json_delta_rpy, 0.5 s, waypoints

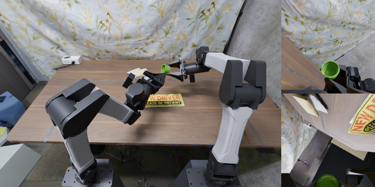R 444 -96 211, 22 90 -37, -87 0 -50, 42. L 380 -58 201, 91 -37 16, -31 -39 86, 73. Camera -124 24 623, 69 2 -72, 2 -100 -2

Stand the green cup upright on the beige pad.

{"right": {"position": {"x": -0.2, "y": 0.0, "z": -0.1}, "grip": 0.49}, "left": {"position": {"x": 33.4, "y": -16.0, "z": 12.3}, "rotation": {"roll": -0.2, "pitch": -0.3, "yaw": -0.2}, "grip": 0.99}}
